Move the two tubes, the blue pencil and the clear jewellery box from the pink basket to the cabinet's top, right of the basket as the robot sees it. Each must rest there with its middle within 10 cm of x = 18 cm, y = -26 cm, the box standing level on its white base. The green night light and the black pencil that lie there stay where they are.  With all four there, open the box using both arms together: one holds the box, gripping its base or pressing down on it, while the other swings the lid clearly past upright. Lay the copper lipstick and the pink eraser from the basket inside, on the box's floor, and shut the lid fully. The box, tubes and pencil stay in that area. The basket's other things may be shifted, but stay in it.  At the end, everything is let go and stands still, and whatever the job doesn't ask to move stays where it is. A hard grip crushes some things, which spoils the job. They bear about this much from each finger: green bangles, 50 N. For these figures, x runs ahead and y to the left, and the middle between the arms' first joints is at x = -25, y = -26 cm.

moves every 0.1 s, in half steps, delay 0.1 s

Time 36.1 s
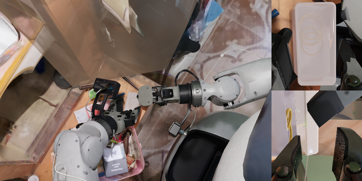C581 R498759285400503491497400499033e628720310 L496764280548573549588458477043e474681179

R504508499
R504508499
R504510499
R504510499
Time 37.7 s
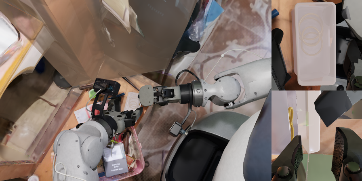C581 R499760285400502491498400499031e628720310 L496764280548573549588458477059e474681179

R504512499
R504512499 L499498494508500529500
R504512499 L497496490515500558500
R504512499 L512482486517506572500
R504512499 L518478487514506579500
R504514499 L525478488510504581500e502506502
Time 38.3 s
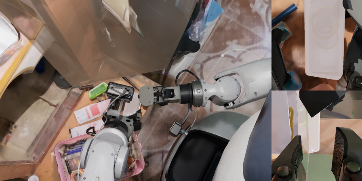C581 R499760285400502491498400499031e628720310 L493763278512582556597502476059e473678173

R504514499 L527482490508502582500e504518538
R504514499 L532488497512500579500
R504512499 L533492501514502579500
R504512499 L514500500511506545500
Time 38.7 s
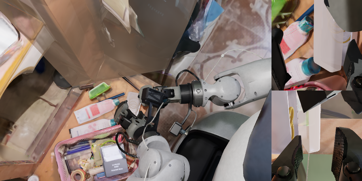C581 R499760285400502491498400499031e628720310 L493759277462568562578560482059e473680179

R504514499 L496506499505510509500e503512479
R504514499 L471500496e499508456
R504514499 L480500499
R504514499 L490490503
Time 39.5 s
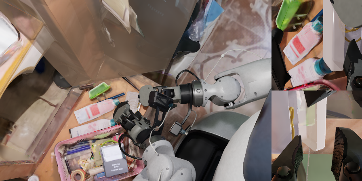C581 R499760285400502491498400499031e628720310 L491757277458563566571567481059e474680180

R504512499 L467482511494500477500
R504512499 L455486513494498473500
R504514499 L450492516494498471500
R504514499 L447498512496498474500
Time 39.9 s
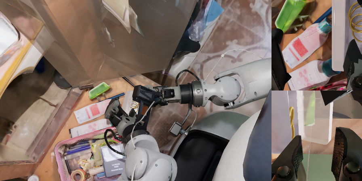C581 R499760285400502491498400499031e628720310 L486755279472573562582552477059e472676174

R504514499 L451504511497498478500e502500486
R504514499 L469506507496498488500
R504514499 L484500504
R504514499 L522486497
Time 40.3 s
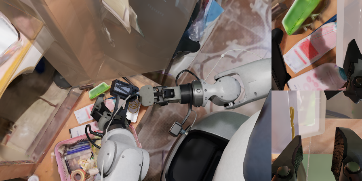C581 R499760285400502491498400499031e628720310 L479755281480577560588541477059e472675172

R504512499 L545474489
R504512499 L536476495
R504514499 L510490500
R504514499 L496498501
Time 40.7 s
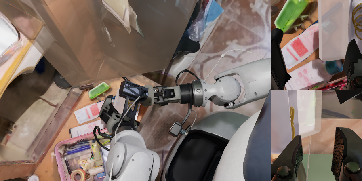C581 R499760285400502491498400499031e628720310 L485752279481578560589540476059e472674171

R504514499
R504514499
R504514499
R504514499
R504514499
R504514499
R510498500 L501482480471526494480
R516482500 L504464457442550489480
R541476504 L489448469450562501475
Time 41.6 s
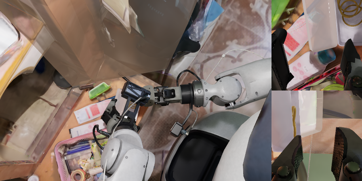C581 R500760285401504491497400499031e630718311 L487752274493587548586530458047e471670173

R562474507e536458541 L496460476461570508485
R587492513e544446548 L504482475470578517486
R601500515 L502490484479584523493e500476538
R606508519 L508498483481586519491e501484536
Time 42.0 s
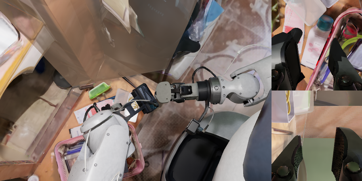C581 R513756287400503491497400499031e637711317 L486745268503597523547519414024e469657181

R606508519 L512498484480586515494
R564504511 L509498482480588513491
R522502501 L505500479478590513494e529380587
R498494500 L500508462482598513493e532398566
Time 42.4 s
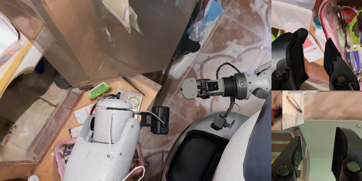C581 R529758290401504491496400499031e644701322 L489745266504599510488510401014e470647191

R498494500 L504514449485606508500e534410552
R498496500 L510528432490608503500e528428528
R498496500 L511536424496604501500
R498496500 L513540423498594498492
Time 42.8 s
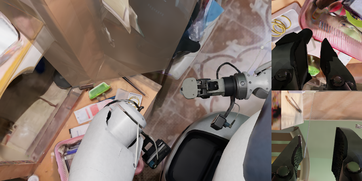C581 R529758290401504491496400499031e644701322 L491749259504600504426505433008e476632200

L516538433501590496492
L510524456500552498500
L501510478496512501500
L501502496
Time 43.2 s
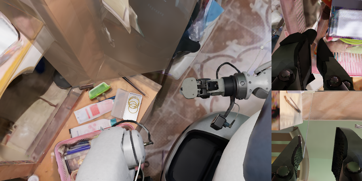C581 R529758290401504491496400499032e644701322 L493754249507600502403507476000e477628200

hold
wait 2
L502538498
L504574499
L505568495
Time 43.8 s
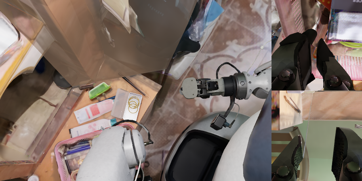C581 R529758290401504491496400499032e644701322 L493759249506600502403507476000e477631201

L503542495
L490518498500500500514
L481508495500500500508
L475502494500500500508
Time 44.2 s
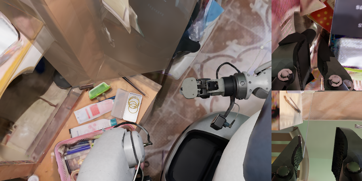C581 R529757290401504491496400499032e644701322 L493766248507600501403507476002e476637204

L474500492
L475500494502500500508
L473500494502500500507
L488490504502504500500
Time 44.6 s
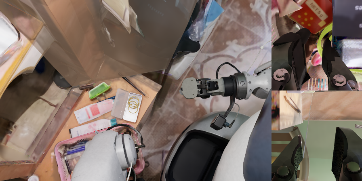C581 R529757290401504491496400499032e644701322 L488767247507600502403508476013e475637203

L504478514504510497500
L515478522509524493500
L518484526511532490500
L514488526513534492500
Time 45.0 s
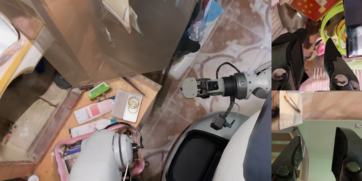C581 R529757290401504491496400499032e644701322 L488764249510599504402511485016e475635202

L510488527515534492500
L506494515509518495500
L497498507
hold
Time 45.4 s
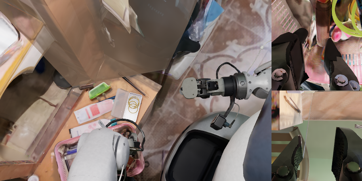C581 R529757290401504491496400499032e644701322 L491762253518598509402517507016e475634202

hold
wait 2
L500522500
L500542500
L501542496
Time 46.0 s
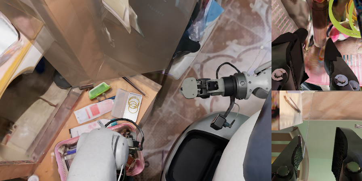C581 R529757290401504491496400499032e644701322 L491764254517598510402517507016e475636202

L502530498
L502514500500500500490
L502506498500500500490
L500502498500500502493
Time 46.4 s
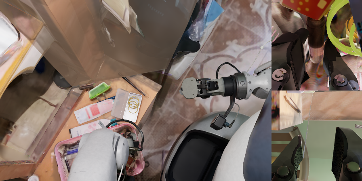C581 R529757290401504491496400499032e644701322 L491769254518598510402517506014e475640204

L500502498500500502493
L502502498500500500493
hold
hold
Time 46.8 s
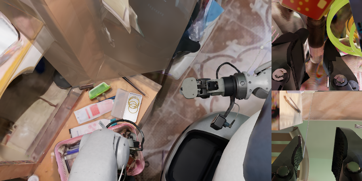C581 R529757290401504491496400499032e644701322 L491769254517598510402516506014e475639203

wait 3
L497478496
L495454497500502500490
L492414499501506504490
L490388503503508504490
L504412552503512506490
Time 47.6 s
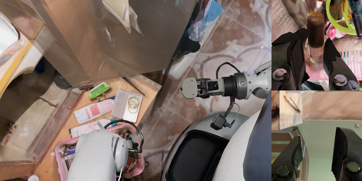C581 R529757290401504491496400499032e644701322 L490761252517598509402516508014e476633201

L518450594503514510490
L532482619505518509490
L530498617505518509490
L519546586503514506490
